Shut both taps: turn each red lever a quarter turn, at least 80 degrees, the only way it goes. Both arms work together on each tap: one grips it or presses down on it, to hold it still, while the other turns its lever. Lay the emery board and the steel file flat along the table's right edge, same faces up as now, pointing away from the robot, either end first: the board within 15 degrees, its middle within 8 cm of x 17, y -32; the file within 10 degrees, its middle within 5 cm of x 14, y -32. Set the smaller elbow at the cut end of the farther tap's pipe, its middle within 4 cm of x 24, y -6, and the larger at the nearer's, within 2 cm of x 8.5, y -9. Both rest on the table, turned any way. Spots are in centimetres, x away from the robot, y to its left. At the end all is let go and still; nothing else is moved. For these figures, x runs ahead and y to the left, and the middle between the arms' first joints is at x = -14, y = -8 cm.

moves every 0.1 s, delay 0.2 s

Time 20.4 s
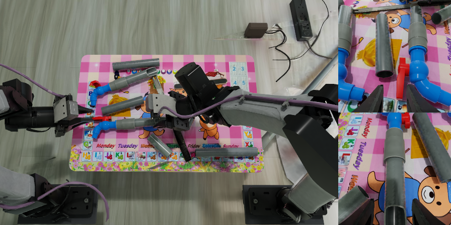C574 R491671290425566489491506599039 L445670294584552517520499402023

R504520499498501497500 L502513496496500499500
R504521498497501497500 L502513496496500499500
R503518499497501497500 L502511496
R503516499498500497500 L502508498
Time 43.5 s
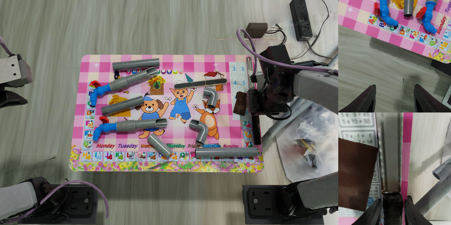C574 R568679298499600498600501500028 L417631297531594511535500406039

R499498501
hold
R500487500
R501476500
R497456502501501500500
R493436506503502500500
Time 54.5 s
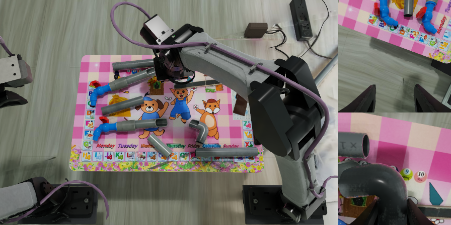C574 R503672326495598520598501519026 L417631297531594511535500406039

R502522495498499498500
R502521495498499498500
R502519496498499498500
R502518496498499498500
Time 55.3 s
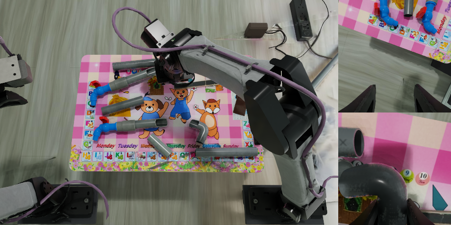C574 R504676326496598519598500519026 L417631297531594511535500406039

hold
hold
R500499501500499500517
R500499501500500500517
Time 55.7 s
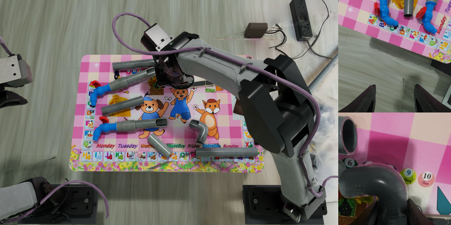C574 R504679325497598517598499520026 L417631297531594511535500406039

R500499501500500500511
hold
hold
hold
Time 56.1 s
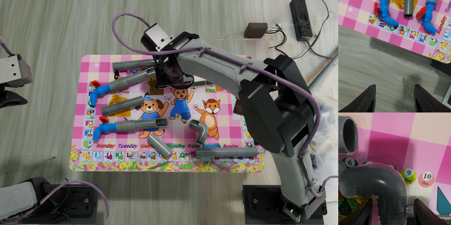C574 R504679325497598517598499520042 L417631297531594511535500406039

R500488500
R499477500
R503458500
R507442501
R514448497499493500500
R518455495498485499500
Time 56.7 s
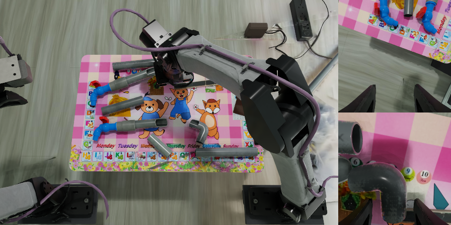C574 R504675325498599516598498520042 L417631297531594511535500406039

R519468494497478499495
R517479494497474498495
R514484494497472498494
R512484493497470499494
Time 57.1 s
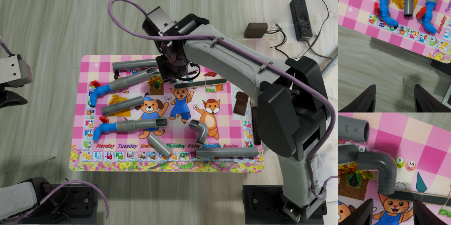C574 R507666325498599515594497534040 L417631297531594511535500406039

R513483493497470499494
R515483494497471500500
R516484493497471499500
R516485493497471500500
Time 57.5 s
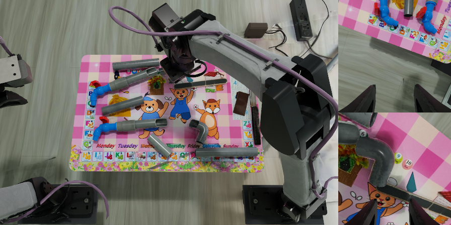C574 R510665324498599511583496556032 L417631297531594511535500406039

R516487492497471499500
R517487492497471500500
R517487492497471500500
R517487492497471500500
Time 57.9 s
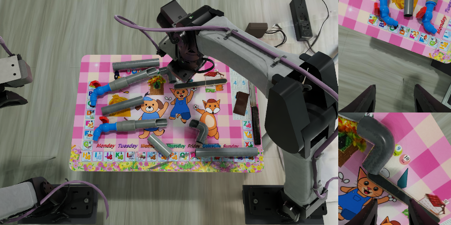C574 R515665324498600507562496578032 L417631297531594511535500406040

R515487492496471500500
R515489491496471499500
R513489492496471500500
R511488495497472500500
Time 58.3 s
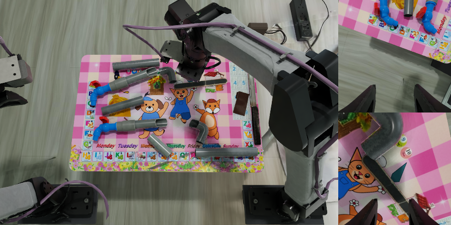C574 R519665324499600504538497592032 L417631297531594511535500406040

R512489496497472500500
R512489496497472499500
R510490499498473499500
R508491502499473499500
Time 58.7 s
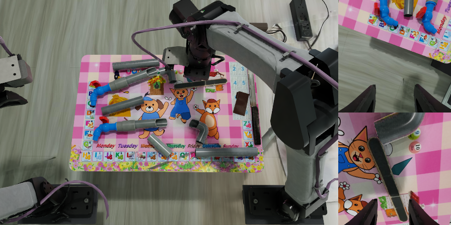C574 R522665324501600501512499599032 L417631297531594511535500406040

R508497501499481500500
R509503498499489500500
R509508495498496500500
R509510493
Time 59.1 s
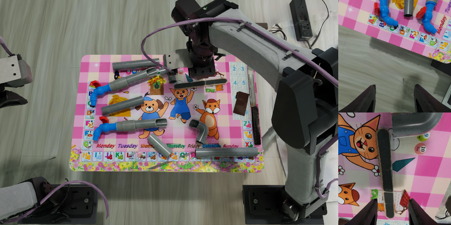C574 R523664325502600501488499599032 L417631297531594511535500406040

R508507494
R507506496
R507505496
R507504496499502501500
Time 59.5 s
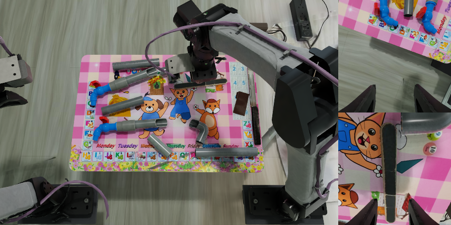C574 R525668324503600500485501599032 L417631297531594511535500406040

R507501497
R506498498
R505497498
R505496497
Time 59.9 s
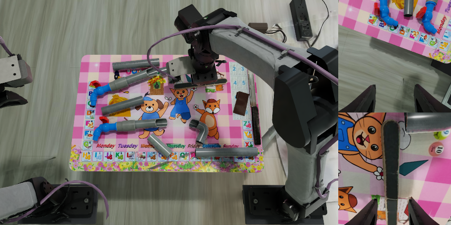C574 R525671324503600500485501599032 L417631297531594511535500406040

R505496496
R504496496
R502495497
R500494498
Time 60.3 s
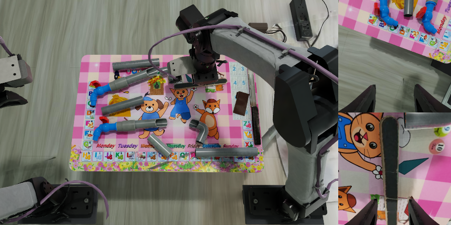C574 R527671324503600499486501599032 L417631297531594511535500406040

R499493498
R499495498
R500498498
hold
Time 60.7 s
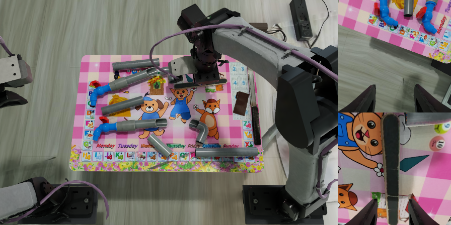C574 R527670323502600499487501599032 L417631297531594511535500406040

R500501499
R500501499
hold
hold
